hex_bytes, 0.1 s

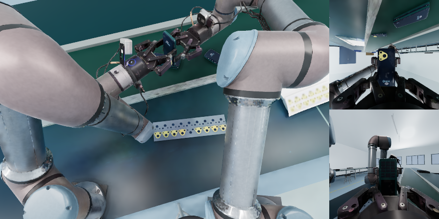R 1 547 454, -77 -1 -64, -64 0 77, 58. L -5 504 449, 77 0 63, -63 0 77, 58. Camera 748, -3 92 39, 100 3 0

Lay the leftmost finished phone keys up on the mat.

7FE7FC7D5800800800BEE7F47FF7DD800800800005
